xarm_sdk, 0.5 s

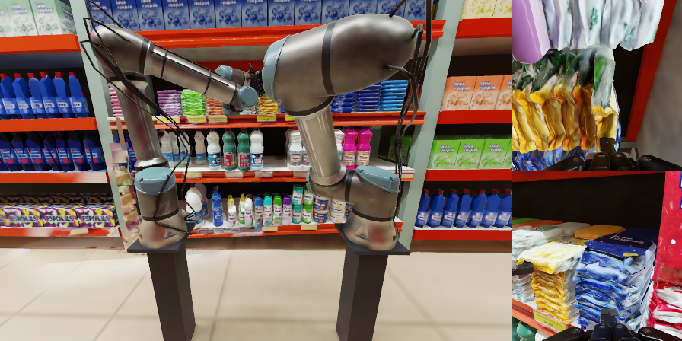R 428 -218 152, 83 45 -34, 47 -88 0, 0. L 493 -24 140, 79 -61 0, 0 0 100, 0. Camera -564 2 -49, 97 4 -25, 4 -100 -2
right.set_servo_cartesian([427.6, -218.2, 151.8, -179.9, -70.1, 28.2])
right.set_gripper_position(4)
left.set_servo_cartesian([493.0, -23.8, 139.9, 89.8, 0.1, 52.5])
left.set_gripper_position(0)

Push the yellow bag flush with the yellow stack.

right.set_servo_cartesian([427.5, -218.1, 151.9, -179.9, -70.1, 28.2])
right.set_gripper_position(5)
left.set_servo_cartesian([516.2, -23.7, 141.5, 90.0, 0.1, 52.5])
